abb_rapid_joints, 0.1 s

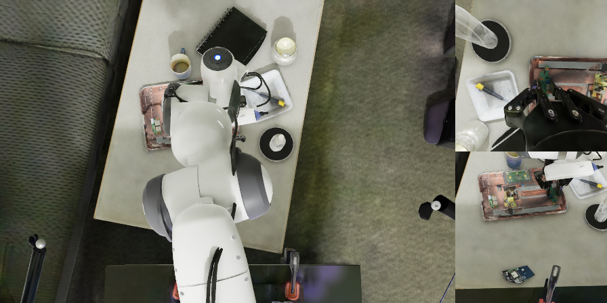R joints 12 87 -10 -69 18 146 -14, 589 34 27, -17 -4 -98, -15 99 -1, 28. Camera 265 20 1470, 15 0 -99, 0 -100 0
MoveAbsJ [12.3,86.9,-9.9,-68.7,17.7,146.1,-14.1], vmax, fine, tool0;
g_MoveTo 27.8;

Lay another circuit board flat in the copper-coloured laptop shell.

MoveAbsJ [12.2,86.4,-9.7,-69.3,17.8,146.3,-14.4], vmax, fine, tool0;
g_MoveTo 4.2;
